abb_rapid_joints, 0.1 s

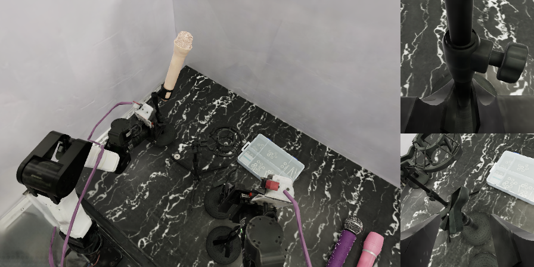R joints 44 85 71 -5 10 20, 346 17 274, 78 54 -33, 47 -84 -27, 64. L joints 19 107 34 60 20 3, 440 399 71, 98 -3 -22, -2 -100 4, 14. Camera 149 -3 853, 39 29 -87, 61 -79 0
T_ROB_R: MoveAbsJ [44.0,85.4,70.9,-4.7,9.5,20.0], vmax, fine, tool0;
T_ROB_R: g_MoveTo 64.3;
T_ROB_L: MoveAbsJ [19.4,107.3,34.3,59.7,20.2,2.9], vmax, fine, tool0;
T_ROB_L: g_MoveTo 13.6;

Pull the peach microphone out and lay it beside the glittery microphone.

T_ROB_R: MoveAbsJ [49.3,85.4,70.1,4.0,13.6,21.5], vmax, fine, tool0;
T_ROB_R: g_MoveTo 65.1;
T_ROB_L: MoveAbsJ [26.7,100.7,28.6,61.5,38.9,6.6], vmax, fine, tool0;
T_ROB_L: g_MoveTo 0.0;
